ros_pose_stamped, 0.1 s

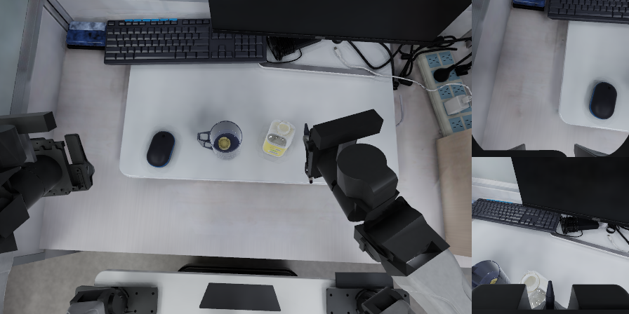R 350 -125 238, 83 26 -50, 29 -96 -2, 8. L 287 333 217, 55 6 -84, 10 -100 0, 60. Camera 200 17 807, 20 0 -98, 1 -100 0
right_pose: {position: {x: 0.3500, y: -0.1248, z: 0.2379}, orientation: {x: -0.858, y: -0.120, z: -0.493, w: 0.082}}
right_gripper: {position: 0.0082}
left_pose: {position: {x: 0.2871, y: 0.3335, z: 0.2167}, orientation: {x: -0.957, y: -0.046, z: -0.286, w: 0.015}}
left_gripper: {position: 0.0600}

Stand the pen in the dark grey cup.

right_pose: {position: {x: 0.3778, y: -0.0631, z: 0.2887}, orientation: {x: -0.794, y: -0.091, z: -0.596, w: 0.082}}
right_gripper: {position: 0.0000}
left_pose: {position: {x: 0.2871, y: 0.3334, z: 0.2167}, orientation: {x: -0.957, y: -0.046, z: -0.286, w: 0.016}}
